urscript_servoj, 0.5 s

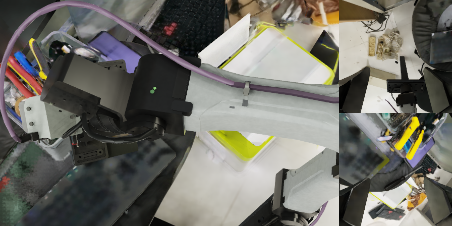R joints 39 86 81 -52 15 -32, 313 -136 610, 57 14 -81, 77 -44 47, 87. L joints 12 86 110 -87 5 11, 276 361 702, 46 1 -89, 1 -100 0, 87. Camera 36 -37 1215, 31 -26 -92, -64 -77 0
servoj([0.6743, 1.4971, 1.4178, -0.9101, 0.2540, -0.5556]) # right
rq_move(0) # right
servoj([0.2107, 1.5021, 1.9145, -1.5141, 0.0927, 0.1878]) # left
rq_move(0) # left

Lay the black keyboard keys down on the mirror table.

halt
